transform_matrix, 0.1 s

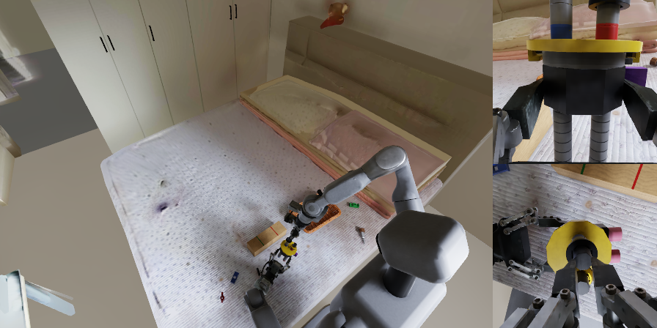R 422 -35 272, 10 19 -98, 41 -90 -13, 16. L 414 -10 167, 31 -95 3, -94 -31 -15, 64. Camera 41 520 1495, 56 -40 -73, -58 -81 0
right matrix: 0.905 0.413 0.101 0.422 0.390 -0.901 0.191 -0.035 0.170 -0.133 -0.976 0.272; gripper: 0.016
left matrix: -0.149 -0.940 0.307 0.414 -0.022 -0.307 -0.951 -0.010 0.989 -0.149 0.025 0.167; gripper: 0.064

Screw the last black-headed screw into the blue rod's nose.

right gripper: 0.033
left matrix: -0.149 -0.940 0.307 0.414 -0.021 -0.307 -0.951 -0.010 0.989 -0.148 0.026 0.167; gripper: 0.045
